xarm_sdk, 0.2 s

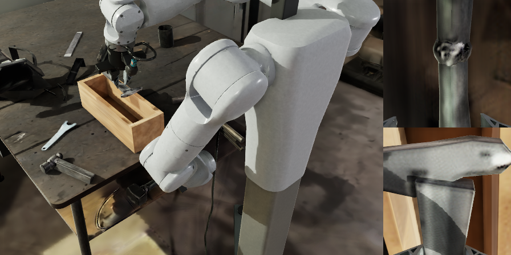R 433 179 492, 26 -2 -97, 11 99 1, 21. L 407 74 68, 73 2 -68, -68 -2 -73, 47. Camera -446 660 1107, 60 -51 -62, -65 -76 0
right.set_servo_cartesian([433.4, 178.7, 491.6, 179.7, 14.9, 173.8])
right.set_gripper_position(214)
left.set_servo_cartesian([406.9, 73.5, 67.7, -133.0, -0.2, -88.6])
left.set_gripper_position(485)

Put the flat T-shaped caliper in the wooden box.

right.set_servo_cartesian([432.1, 178.8, 485.3, 179.8, 14.9, 173.9])
right.set_gripper_position(0)
left.set_servo_cartesian([407.1, 73.5, 67.8, -133.1, -0.1, -88.6])
left.set_gripper_position(491)
